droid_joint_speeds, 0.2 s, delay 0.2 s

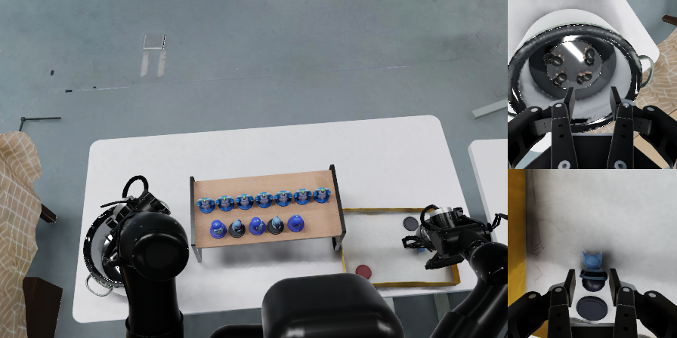R joints 75 -38 -36 62 118 -38 2, 381 -406 25, 12 -9 -99, -22 97 -12, 41. L joints -130 7 100 -98 138 25 -18, 304 384 200, -1 29 -96, -76 63 19, 45. Camera 10 48 1278, 44 3 -90, 1 -100 -2

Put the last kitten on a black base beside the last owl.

[0.22, -0.18, 0.01, 0.26, 0.02, -0.14, 0.09, 0.51, 0.00, 0.00, 0.00, 0.00, 0.00, 0.00, 0.00, 0.49]
